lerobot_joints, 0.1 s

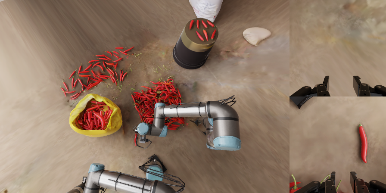R joints 136 -73 109 -126 -90 89, 281 182 83, 1 -1 -100, 68 74 0, 31. L joints 133 -96 114 -107 -90 -6, 220 689 217, 0 0 -100, -76 65 0, 49. Camera 200 232 1328, 24 -19 -95, -61 -79 0
{"right_j1.pos": 136.2, "right_j2.pos": -72.7, "right_j3.pos": 108.9, "right_j4.pos": -126.1, "right_j5.pos": -90.2, "right_j6.pos": 88.7, "right_grip.pos": 36, "left_j1.pos": 133.4, "left_j2.pos": -96.4, "left_j3.pos": 113.6, "left_j4.pos": -107.3, "left_j5.pos": -90.1, "left_j6.pos": -6.3, "left_grip.pos": 56}

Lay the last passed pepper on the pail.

{"right_j1.pos": 137.3, "right_j2.pos": -70.7, "right_j3.pos": 107.1, "right_j4.pos": -126.2, "right_j5.pos": -90.2, "right_j6.pos": 89.8, "right_grip.pos": 36, "left_j1.pos": 133.4, "left_j2.pos": -96.4, "left_j3.pos": 113.6, "left_j4.pos": -107.3, "left_j5.pos": -90.1, "left_j6.pos": -6.3, "left_grip.pos": 57}
